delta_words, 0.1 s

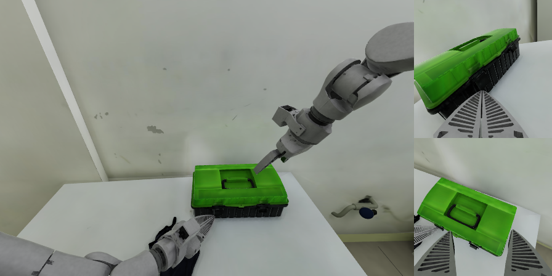R 221 380 460, -20 91 36, 89 1 47, 118. L 12 582 391, 59 37 71, 64 32 -70, 0. Base. Camera 626, 0 50 86, 100 1 0

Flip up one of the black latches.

R open 2 L right 1 up 2 near 4 tipaway 0 B500500500
